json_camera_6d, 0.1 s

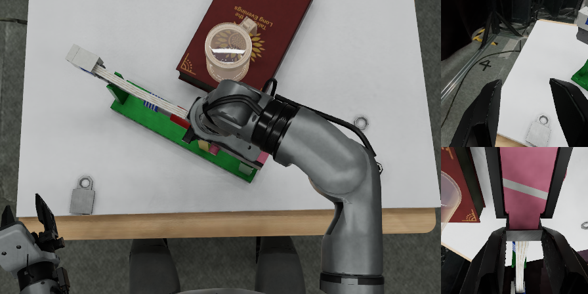R -29 -40 799, -18 2 98, -48 87 -11, 28. L -292 88 741, -36 -79 50, 92 -37 8, 42. Camera 952, 0 -18 -98
{"right": {"position": [-0.029, -0.040, 0.799], "rotation": [0.861, 0.488, 0.144, -0.477, 0.873, -0.106], "gripper": 0.028}, "left": {"position": [-0.292, 0.088, 0.741], "rotation": [-0.125, -0.491, -0.862, 0.924, -0.374, 0.079], "gripper": 0.042}}

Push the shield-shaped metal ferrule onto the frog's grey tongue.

{"right": {"position": [-0.030, -0.048, 0.795], "rotation": [0.848, 0.504, 0.164, -0.495, 0.863, -0.096], "gripper": 0.000}, "left": {"position": [-0.292, 0.088, 0.741], "rotation": [-0.125, -0.491, -0.862, 0.923, -0.376, 0.080], "gripper": 0.042}}
